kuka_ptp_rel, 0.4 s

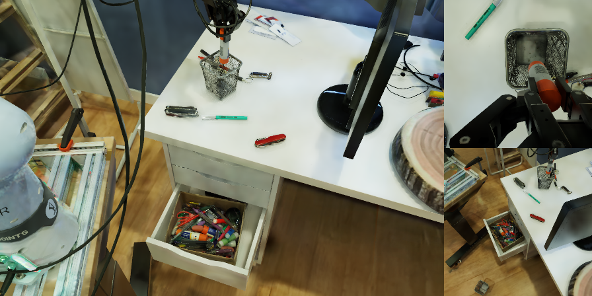R joints 66 29 -14 -104 9 130 9, 393 511 199, -1 -2 -100, -63 77 -1, 26. Camera 336 -319 749, 4 62 -78, 100 -6 0

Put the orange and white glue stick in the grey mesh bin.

PTP_REL {A1 -1.26, A2 6.38, A3 1.66, A4 0.12, A5 1.85, A6 6.59, A7 -1.08}
GRIP(0.2)
